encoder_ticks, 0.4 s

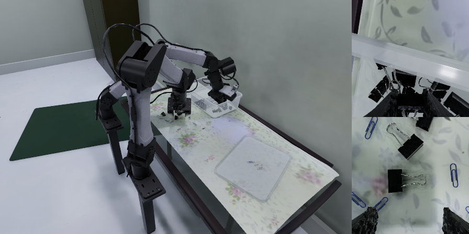R joints 31 95 53 -27 -10 -24, 286 4 48, 22 33 -92, 83 -56 0, 57. L joints -22 145 129 -53 4 55, 530 -24 46, 31 -20 -93, -94 -24 -26, 23. Camera -153 -679 631, 42 69 -59, 85 -52 0
2400,3125,2651,1737,1931,1779,57,1800,3698,3521,1443,2095,2673,23

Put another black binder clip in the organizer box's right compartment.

2407,3119,2647,1757,1924,1776,58,1798,3705,3543,1449,2112,2673,0
